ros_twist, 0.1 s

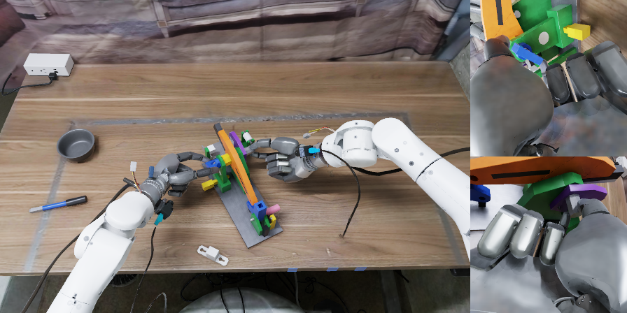R 586 -31 111, 20 98 -7, 4 6 100, 15, tips -39 -149 233, -39 -176 234, -14 -141 137, 7 -140 130, 21 -146 122. L 533 78 108, 11 -91 -41, 75 34 -57, 57, tips -67 137 221, -66 206 221, -25 149 131, -6 151 126, 10 156 118. Camera 37 28 877, 57 -1 -82, -3 -100 0

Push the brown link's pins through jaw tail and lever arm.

right_twist: {linear: {x: 0.000, y: 0.000, z: 0.000}, angular: {x: 0.00, y: 0.00, z: 0.00}}
right_gripper: {position: 0.000}
right_thumb: {thumb_x: 0.000, thumb_y: 0.000, thumb_z: 0.000}
right_index: {index_x: 0.000, index_y: 0.000, index_z: 0.000}
right_middle: {middle_x: 0.000, middle_y: 0.000, middle_z: 0.000}
right_ring: {ring_x: 0.000, ring_y: 0.000, ring_z: 0.000}
right_little: {little_x: 0.000, little_y: 0.000, little_z: 0.000}
left_twist: {linear: {x: -0.002, y: 0.054, z: 0.061}, angular: {x: 0.01, y: -0.03, z: 0.01}}
left_gripper: {position: 0.060}
left_thumb: {thumb_x: 0.000, thumb_y: 0.000, thumb_z: 0.000}
left_index: {index_x: 0.000, index_y: 0.000, index_z: 0.000}
left_middle: {middle_x: 0.000, middle_y: 0.000, middle_z: 0.000}
left_ring: {ring_x: 0.000, ring_y: 0.000, ring_z: 0.000}
left_little: {little_x: 0.000, little_y: 0.000, little_z: 0.000}
